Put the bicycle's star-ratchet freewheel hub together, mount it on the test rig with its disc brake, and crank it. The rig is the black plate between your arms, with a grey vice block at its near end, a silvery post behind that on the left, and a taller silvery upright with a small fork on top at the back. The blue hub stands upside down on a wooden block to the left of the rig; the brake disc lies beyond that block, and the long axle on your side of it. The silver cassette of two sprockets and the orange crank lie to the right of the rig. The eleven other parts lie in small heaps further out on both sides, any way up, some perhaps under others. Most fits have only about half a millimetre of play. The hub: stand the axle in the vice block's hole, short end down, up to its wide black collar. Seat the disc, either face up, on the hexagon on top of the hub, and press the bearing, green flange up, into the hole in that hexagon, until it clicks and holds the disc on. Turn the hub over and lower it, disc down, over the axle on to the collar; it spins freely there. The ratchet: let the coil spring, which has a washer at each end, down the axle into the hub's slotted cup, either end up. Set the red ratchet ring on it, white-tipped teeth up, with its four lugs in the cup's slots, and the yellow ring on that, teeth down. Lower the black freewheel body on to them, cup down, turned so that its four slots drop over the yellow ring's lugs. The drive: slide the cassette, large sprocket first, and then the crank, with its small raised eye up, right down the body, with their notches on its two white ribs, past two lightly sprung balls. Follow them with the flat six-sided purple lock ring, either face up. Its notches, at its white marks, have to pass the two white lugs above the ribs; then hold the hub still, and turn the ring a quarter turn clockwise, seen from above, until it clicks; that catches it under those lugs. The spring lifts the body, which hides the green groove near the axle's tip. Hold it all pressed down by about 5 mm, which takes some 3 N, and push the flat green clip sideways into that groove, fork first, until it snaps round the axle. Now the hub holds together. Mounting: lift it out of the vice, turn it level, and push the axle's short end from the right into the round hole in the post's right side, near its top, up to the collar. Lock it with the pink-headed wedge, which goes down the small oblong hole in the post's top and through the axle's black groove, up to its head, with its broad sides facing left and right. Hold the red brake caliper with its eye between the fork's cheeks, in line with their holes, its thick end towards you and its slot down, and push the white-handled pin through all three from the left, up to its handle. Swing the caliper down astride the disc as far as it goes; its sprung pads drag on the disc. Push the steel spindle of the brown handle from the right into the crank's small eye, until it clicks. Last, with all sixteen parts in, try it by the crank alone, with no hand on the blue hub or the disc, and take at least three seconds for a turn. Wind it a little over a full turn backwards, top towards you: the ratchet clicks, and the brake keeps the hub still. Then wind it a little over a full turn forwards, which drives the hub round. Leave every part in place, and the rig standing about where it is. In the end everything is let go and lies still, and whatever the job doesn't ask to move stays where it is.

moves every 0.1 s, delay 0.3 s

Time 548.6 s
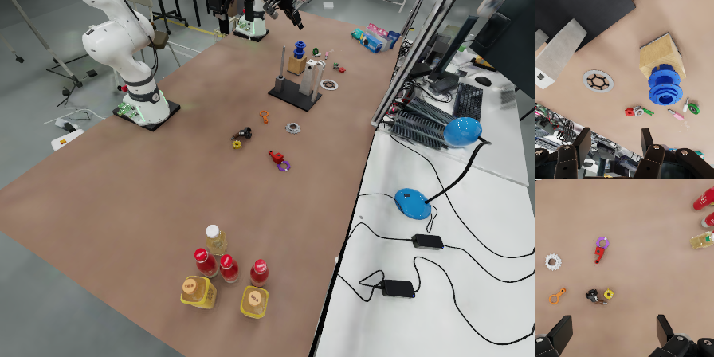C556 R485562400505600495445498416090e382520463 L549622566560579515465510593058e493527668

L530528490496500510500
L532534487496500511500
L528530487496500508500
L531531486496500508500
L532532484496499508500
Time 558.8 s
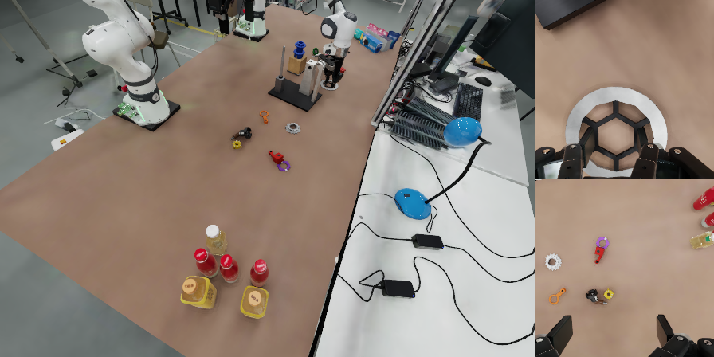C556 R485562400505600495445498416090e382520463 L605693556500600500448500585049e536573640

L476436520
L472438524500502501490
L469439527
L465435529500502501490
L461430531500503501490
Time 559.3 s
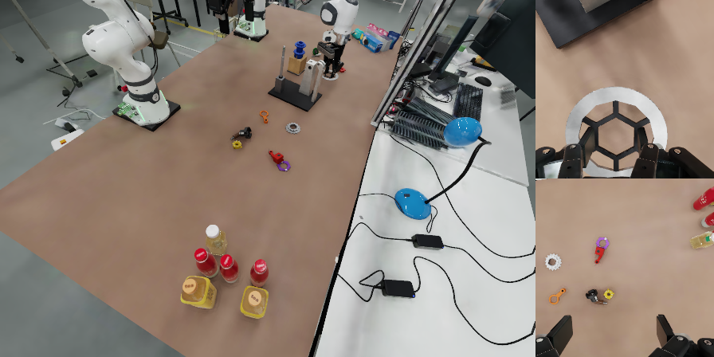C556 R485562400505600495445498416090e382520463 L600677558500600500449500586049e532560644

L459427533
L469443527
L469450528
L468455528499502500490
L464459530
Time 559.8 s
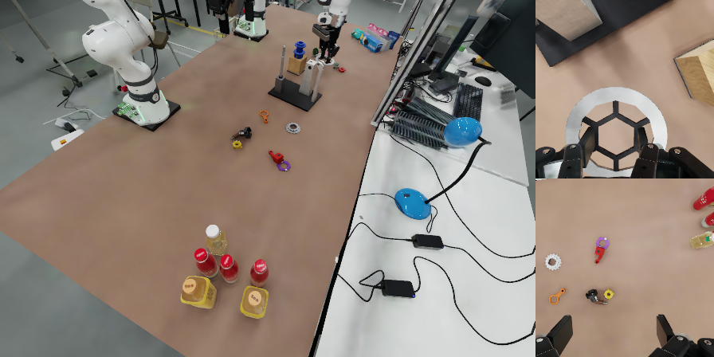C556 R485562400505600495445498416090e382520463 L590659566500600501451499587049e524545654

L461459531
L458463533
L456468535498502500490
L466474528
L467480528498502499490
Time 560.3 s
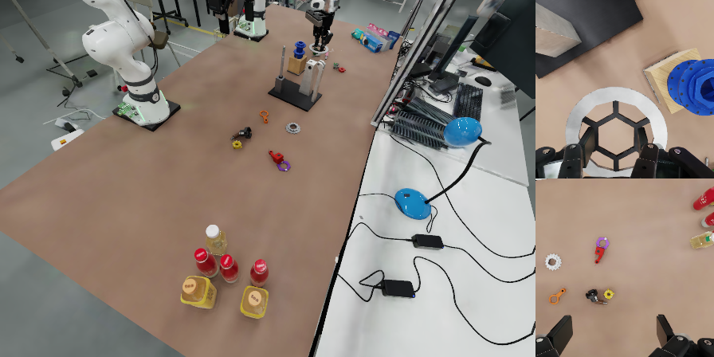C556 R485562400505600495445498416090e382520463 L579648574499600502453498588049e517534664

L469484526497501498490
L471486523497501498490
L474491520496501498490
L478493516496501498490
L483495513496501498490
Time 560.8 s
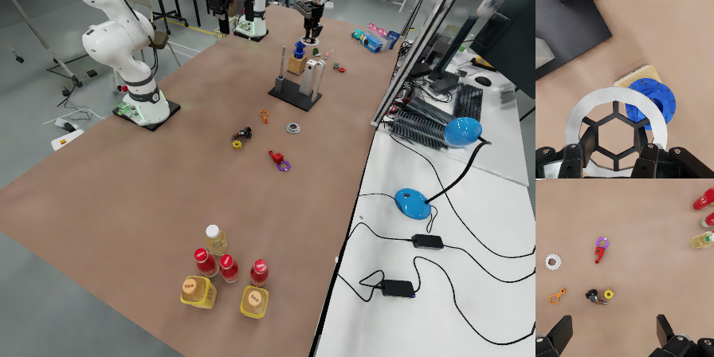C556 R485562400505600495445498416090e382520463 L566645584498600503454496589049e510527674

L486495510497501498490
L490493507497501498490
L494493503497501498490
L497493500496500499490
L499494499496500499490
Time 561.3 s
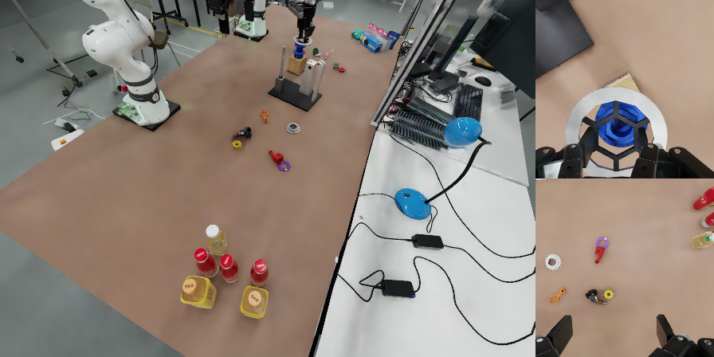C556 R485562400505600495445498416090e382520463 L559648590498600503455497589049e507524679

L500495498496500499490
L501496497496500499490
L502494496497500499490
L502492496497500499490
L501492496497500499490
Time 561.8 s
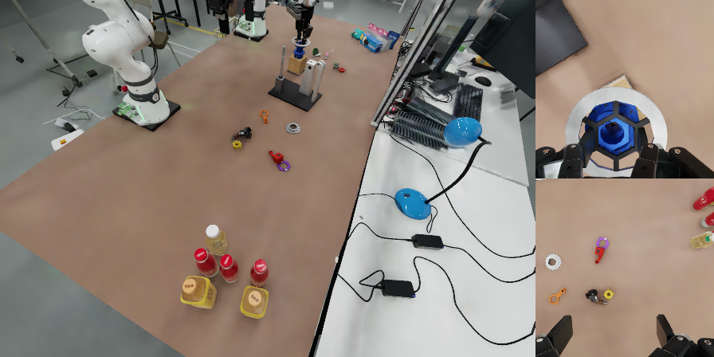C556 R485562400505600495445498416090e382520463 L557650591499600503455497589049e506524680

L501492496497500499490
L501492496497500499490
L501492496497500499490
L501492497
L500493498
L500493499
L499495500
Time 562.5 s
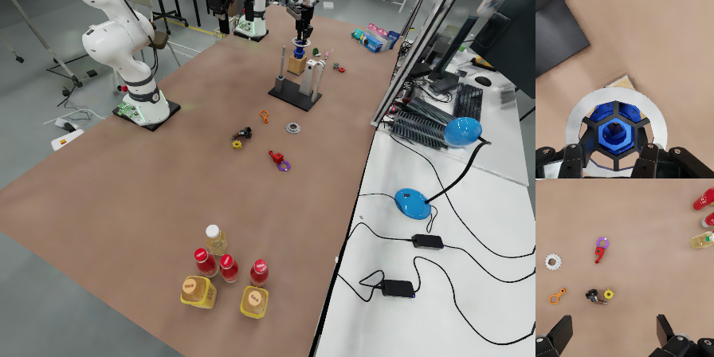C556 R485562400505600495445498416090e382520463 L557650590499600501455498590049e506524680

L499497501
hold
hold
hold
hold
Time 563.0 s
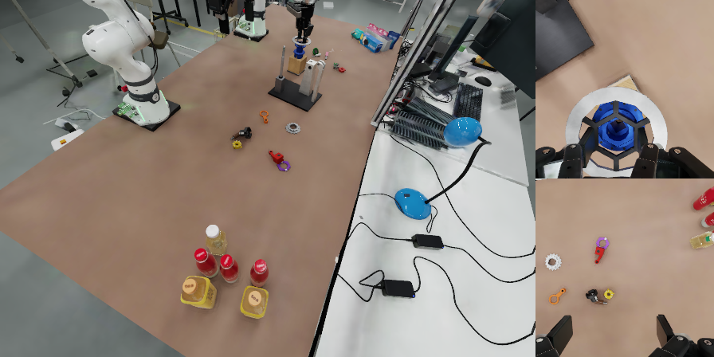C556 R485562400505600495445498416090e382520463 L558648590500600500455500590049e505524681

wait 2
L499502499
L498504498
L499505498
L499506498
L500505498
L500504497
L500504497
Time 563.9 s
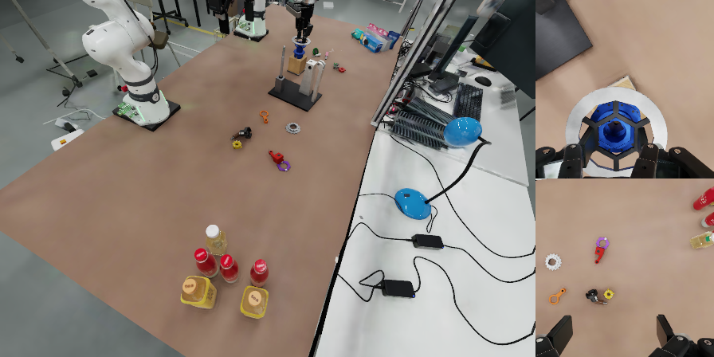C556 R485562400505600495445498416090e382520463 L557648591500600500455500589049e505523682

L500503497
L500505497
L500506497
L500507497
L501507498
L501505498
L501504498
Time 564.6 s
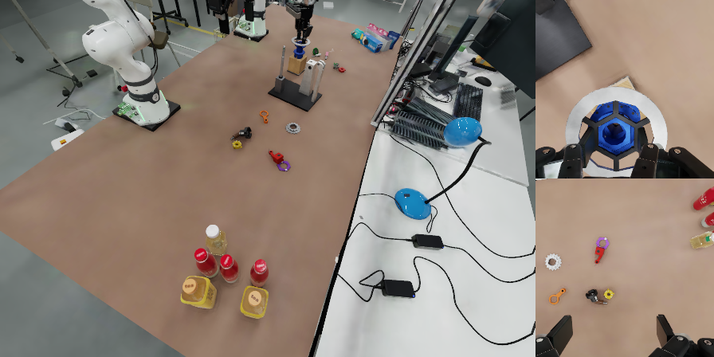C556 R485562400505600495445498416090e382520463 L557649590500600500455500589049e505524681

L500502499
L500502499
L500502499
L500502499
L500502499
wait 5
L501502499500500500514
L502501499500500500506
L502500499500500500506
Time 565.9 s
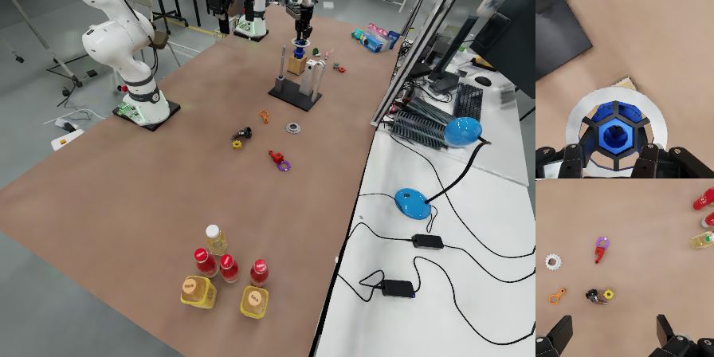C556 R485562400505600495445498416090e382520463 L557651590500600500455500589049e506524680

L502498498
L502497498
L503496498
L503496498
L502497498
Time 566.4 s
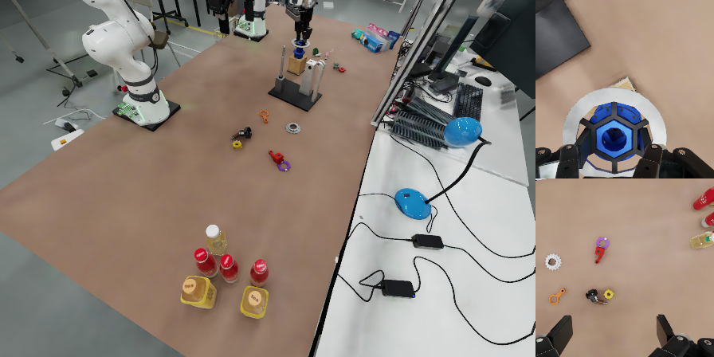C556 R485562400505600495445498416090e382520463 L557652590499600500455500589055e506524680

L502498499
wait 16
L501484502501498501500
L502469504503495502500
L510470514505487504517
L518477523507481505517
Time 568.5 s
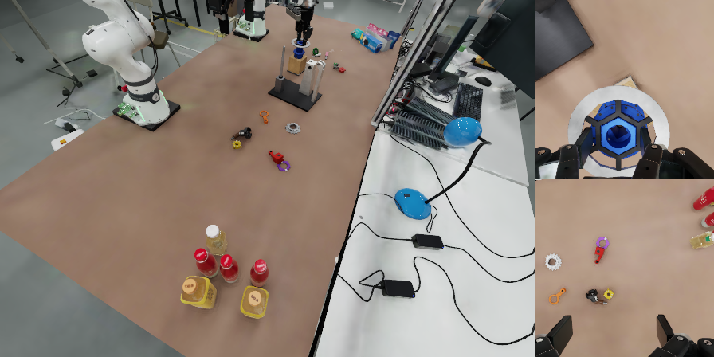C556 R485562400505600495445498416090e382520463 L558651589500600500455500589055e506524680

L524495530509476505514
L526509532511474505500
L526518530512474504500
L525523526512474504500
L525525524513475504500
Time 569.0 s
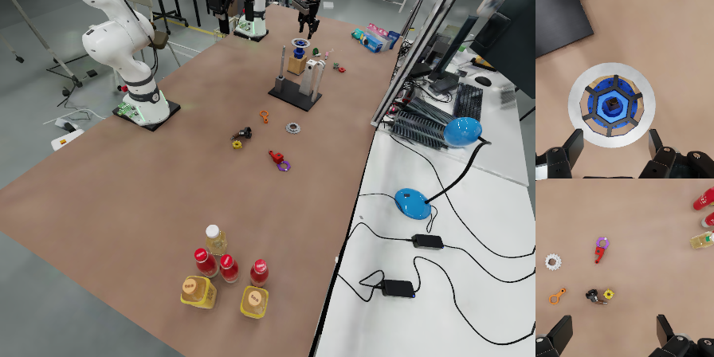C556 R485562400505600495445498416090e382520463 L563644596494600506442491581072e507524681

L525525523513475503500
L526524523513475502500
L526523523514475502500
L526522523514476501500
L526522523515476501500
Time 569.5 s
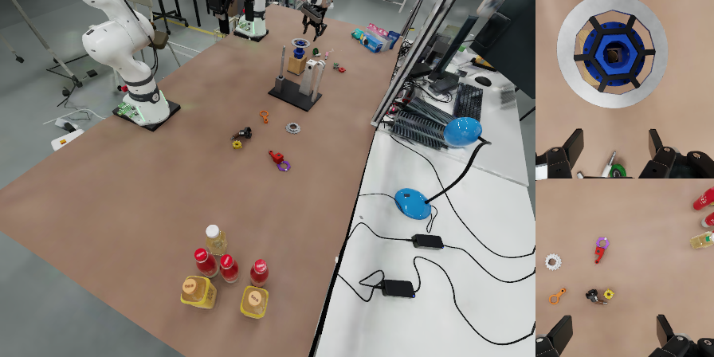C556 R485562400505600495445498416090e382520463 L572651608485597517422478558072e514527676

L527523524516476500500
L528524525517475500500
L529525525517475499500
L530526526518476498500
L530526526519476497500
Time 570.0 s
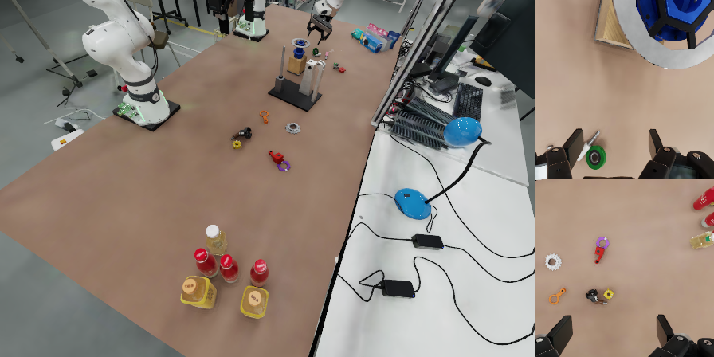C556 R485562400505600495445498416090e382520463 L580659618476593528410468529072e522533669

L531525526520477497500
L531525526520477496500
L531524525520479496500
L524519518515484496500
L521517515514486496500
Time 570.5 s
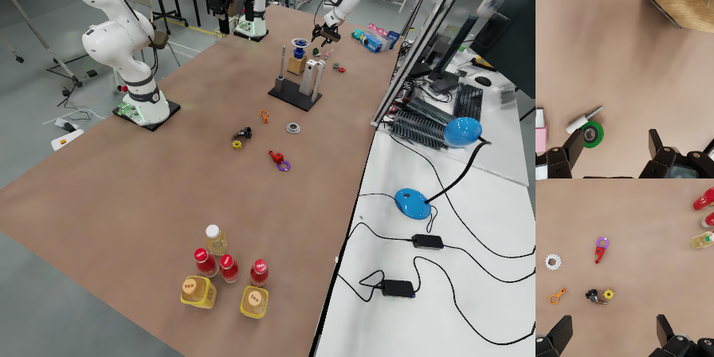C556 R485562400505600495445498416090e382520463 L589668629467586538406466495072e531542662

L518514513513488496500
L517512513513488496500
L514509510510491497500
L510509509508493497500
L507509508507495497500
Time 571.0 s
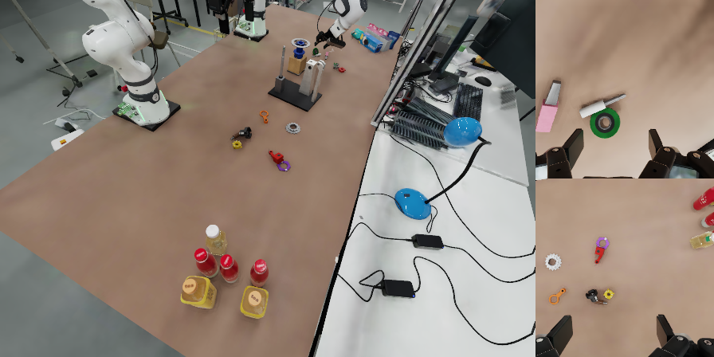C556 R485562400505600495445498416090e382520463 L596675636461580545408471473072e538552657

L504508508506495497500
L503508508506495497500
L503507508506496497500
L503507508505496497500
L504507507505496498500
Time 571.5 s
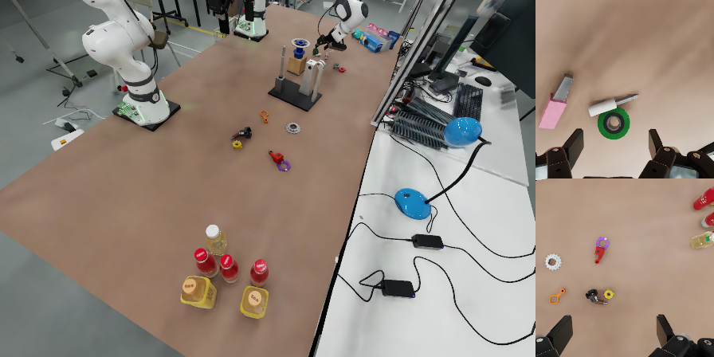C556 R485562400505600495445498416090e382520463 L598678639459578548410474465072e541556655

L504505506504497498500
L504503504503498498500
L504501502503498498500
L504500501503498498500
L504500501503498498500
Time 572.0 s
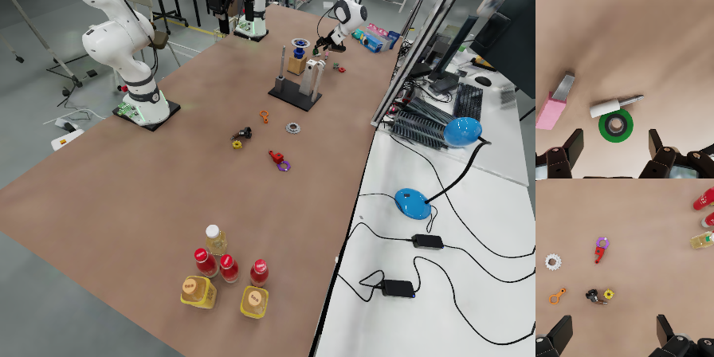C556 R485562400505600495445498416090e382520463 L598681641458576549411476461072e541558654

L504500502503498498500
L503500502502499498500
L502500502
L501500501
hold
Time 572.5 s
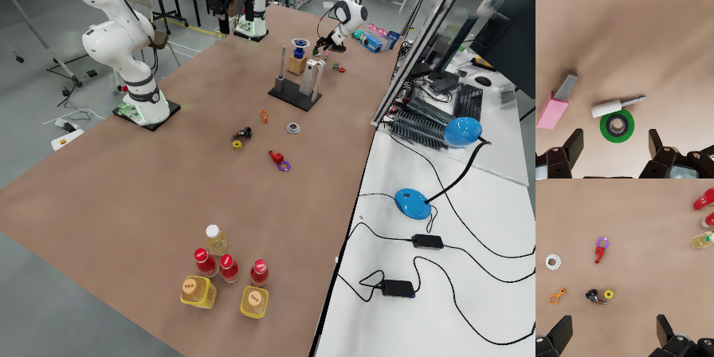C556 R485562400505600495445498416090e382520463 L598681641458576549411477460072e542558654

hold
L497504505499501498500
L492509510497502497500
L492509510497502497500
L489510511497502498500
L488508511498502498500
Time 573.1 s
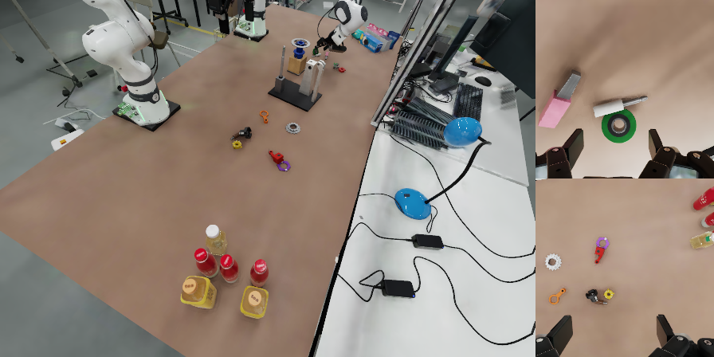C556 R485562400505600495445498416090e382520463 L599681641458576549411478459072e542559654

L489507510498502498500
L489506509498501499500
L489504508497501499500
L490504508497501499500
L491503506497501499500
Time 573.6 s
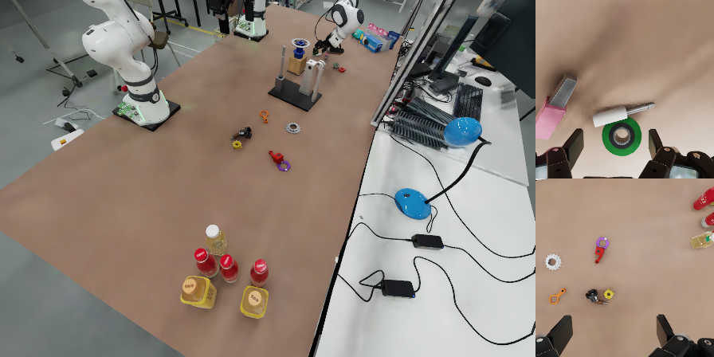C556 R485562400505600495445498416090e382520463 L597686644460577550411479460072e542558654

L491503506497501499500
L491502506497501499500
L492501505497501499500
L493499504497501499500
L494497503497501499500
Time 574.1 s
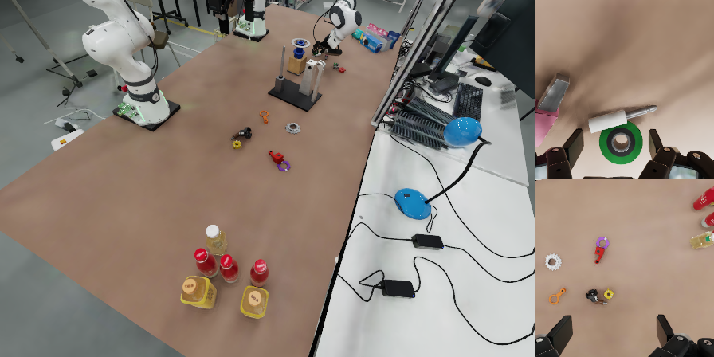C556 R485562400505600495445498416090e382520463 L596689646460577550411479460072e541558654

L494497502497501499500
L494497502497501499460
L494497502498501499460
L494497503499501500460
L495499502499501500460
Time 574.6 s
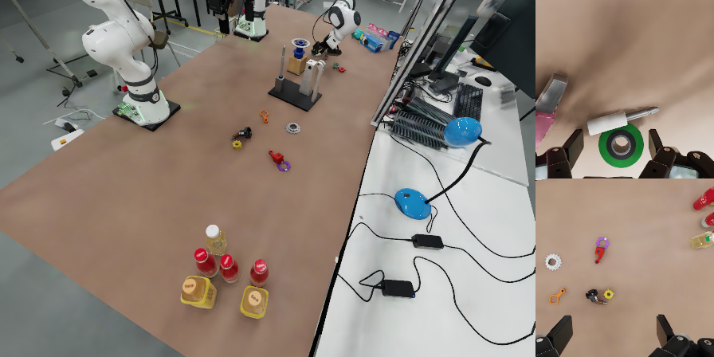C556 R485562400505600495445498416090e382520463 L595690646460578549411480460070e541558654

L497501501500501501460
L499501500500501501460
L501501499500501501460
L502501499500500500460
L502501499
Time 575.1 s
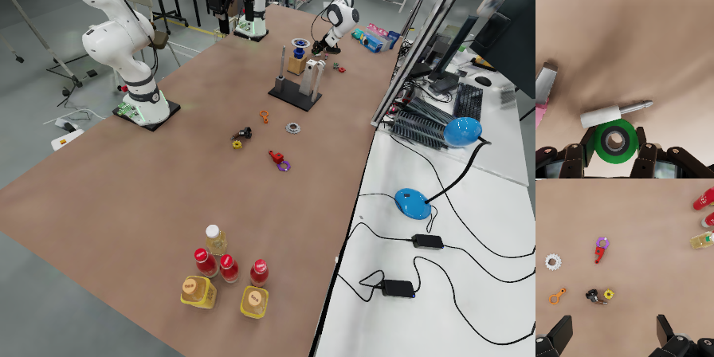C556 R485562400505600495445498416090e382520463 L593689647461579548410480461047e540555655

L502501499
L502501499
L502501499
L502501499
L502501499
L502501499
L502501499
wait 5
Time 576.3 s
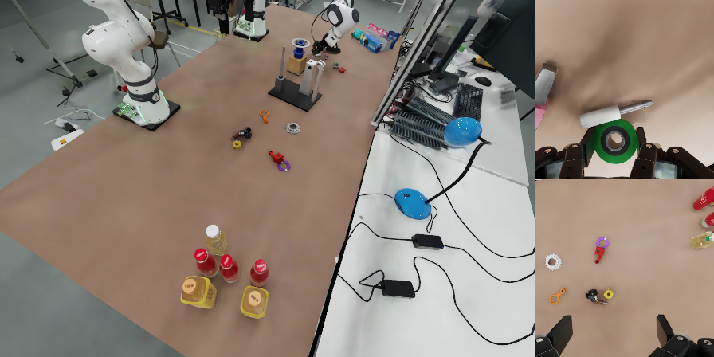C556 R485562400505600495445498416090e382520463 L594689647461579548410479461047e540555655

L499485499
L498469498499500499490
L494457493496499496490
L488447488493498494490
L480443483491498492490
L472443481489498491490
L467446478488499489490
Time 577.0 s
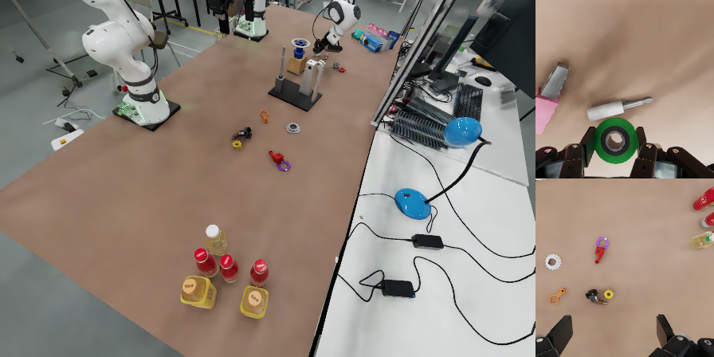C556 R485562400505600495445498416090e382520463 L596684645463581546410481462047e538552657

L465449477488498489490
L463451477487498489490
L464452477487498489490
L463452475486498488490
L462451473485498488490
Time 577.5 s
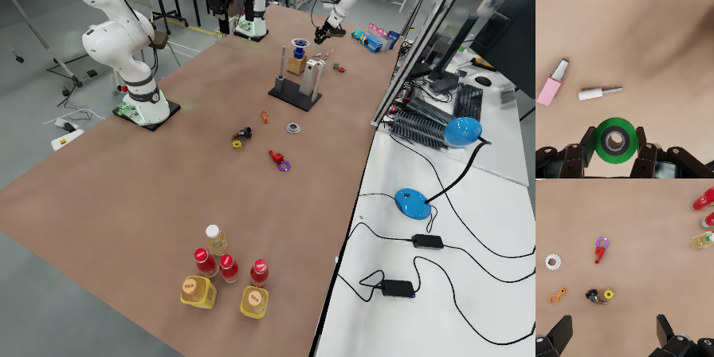C556 R485562400505600495445498416090e382520463 L592666635472590534409486461046e527537667

L458452468484498487490
L455453464483497486490
L455463464484497487490
L457472466486497489490
L462482473488498491490
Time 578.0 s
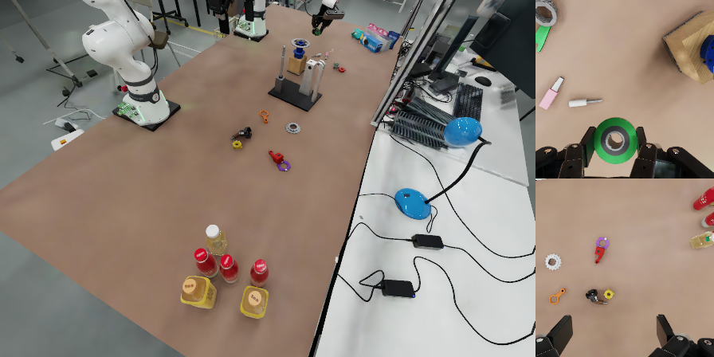C556 R485562400505600495445498416090e382520463 L583648621486597517408494461046e514526680

L465490473489498492490
L466495471489498492490
L470498476490498493490
L469500474490498493490
L470501475490498493490
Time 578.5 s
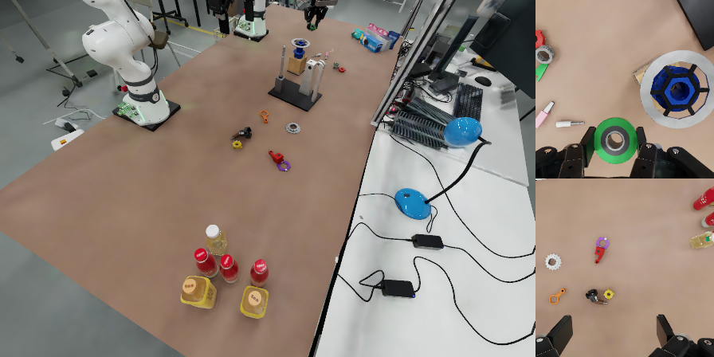C556 R485562400505600495445498416090e382520463 L572638606499600501409500460046e504521691

L472501478491498494490
L474506482492498495490
L478509487492498496490
L482510491493498496490
L484510494494498497490
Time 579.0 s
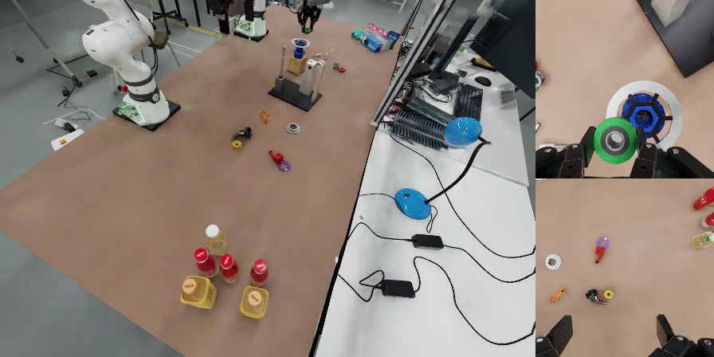C556 R485562400505600495445498416090e382520463 L563638594508599490409503458046e501521692

L486509496495498498490
L489509499497499499490
L491510501
L493512502
L493513501
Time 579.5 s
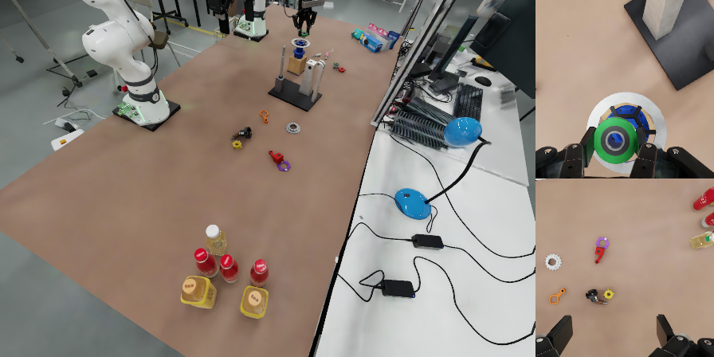C556 R485562400505600495445498416090e382520463 L559641589513598483410504457046e500521691

L493513501
L494510501
L494507502
L494504502
L494503502
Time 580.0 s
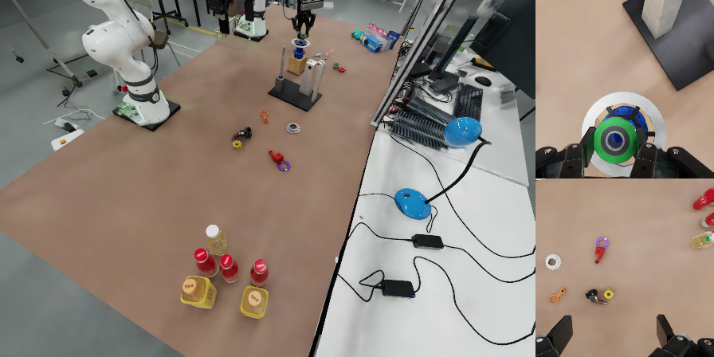C556 R485562400505600495445498416090e382520463 L559644589513598483410505457046e501521690

L494503502
L494503502
L494502502
L496501502
L498499502
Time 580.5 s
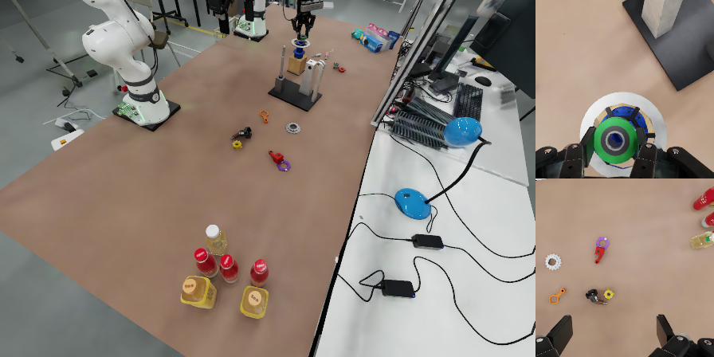C556 R485562400505600495445498416090e382520463 L559645589513598483410504457046e501521690

L500498503
L501497502
L500497502
L500498501
hold
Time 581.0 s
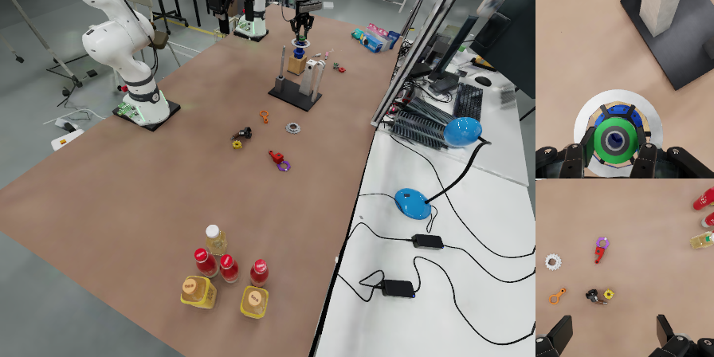C556 R485562400505600495445498416090e382520463 L557646589513598482410504456046e501521690

hold
hold
hold
L500504500499500499490
L500507500
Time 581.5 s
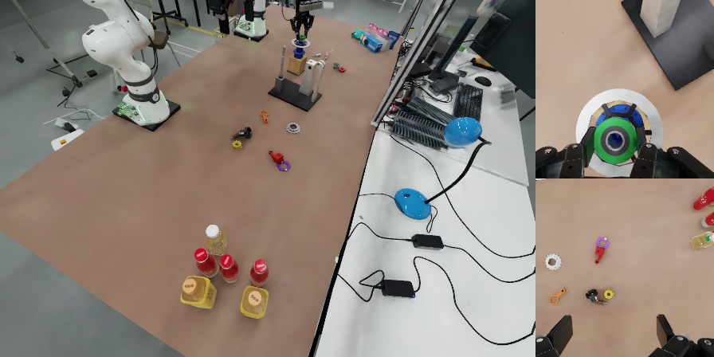C556 R485562400505600495445498416090e382520463 L557645590513597482410504456046e501521691

L500507500
L500506499
L501504498
L501502497
L501502497
L501504497
L501507498
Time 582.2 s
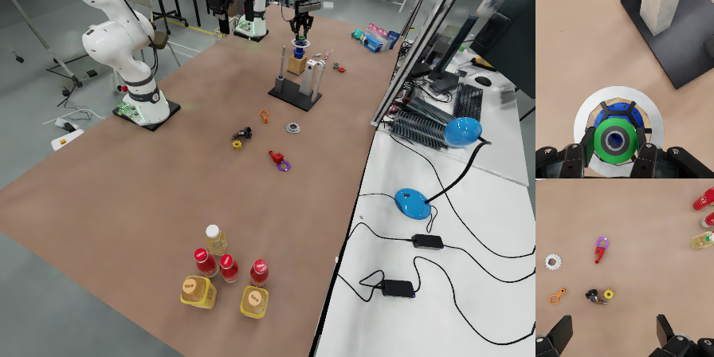C556 R485562400505600495445498416090e382520463 L557647590514597481410504456046e501521691

L501509498
L501511498
L502509498
L502507498
L501507498
L501506499
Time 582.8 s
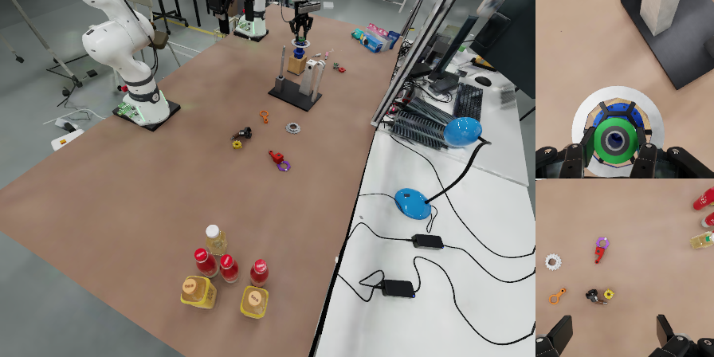C556 R485562400505600495445498416090e382520463 L557648590514597481410504456046e501521690

L501506499
L501506499
L501506499
L501506500
L501502499
hold
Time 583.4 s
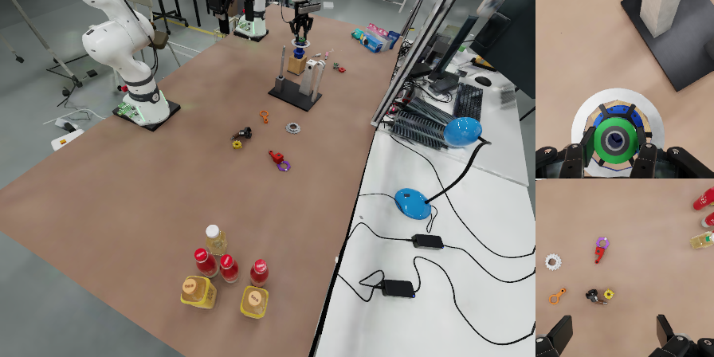C556 R485562400505600495445498416090e382520463 L557648590514597480410504456046e501521689

hold
hold
hold
hold
hold
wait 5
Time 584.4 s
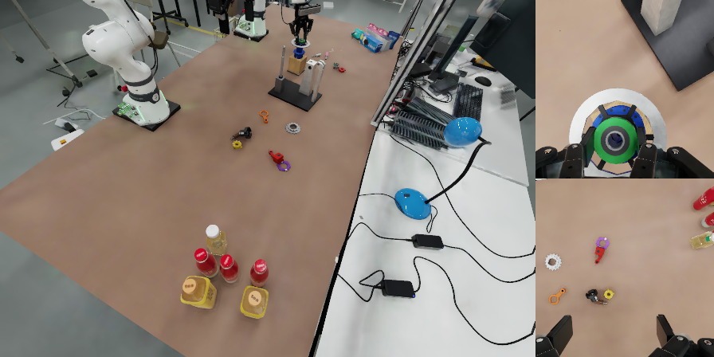C556 R485562400505600495445498416090e382520463 L557650590514597481410504456046e502521688

hold
L500499500499500499514
L500499500499500499514
L500499500499500500514
L500499500499500500508
